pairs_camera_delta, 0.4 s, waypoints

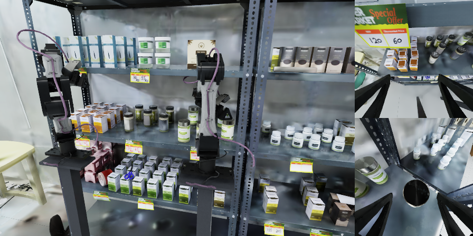R 253 -13 1146, 77 40 50, 42 26 -87, 86. L -489 -168 1064, 19 26 95, 97 10 -22, 90. Camera 477, 0 -95 -31

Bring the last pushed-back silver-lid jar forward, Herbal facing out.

R: position x=+12 y=+13 z=+13 rotation rx=+2.5 ry=+0.2 rz=-0.9 grip=+1
